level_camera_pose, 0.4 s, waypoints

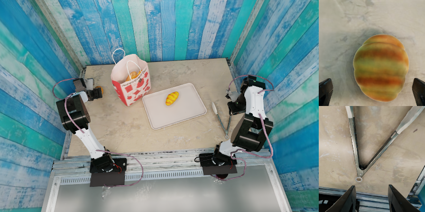R 394 844 430, 0 100 -1, 96 1 27, 33. L -456 937 642, -5 76 65, 99 -2 10, 83. Camera 980, -2 87 49, 100 2 0
R599711358500600499596501527033 L386734411495576565599498510083

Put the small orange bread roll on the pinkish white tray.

R599711357500600499596501527034 L387738416496575566600499507084
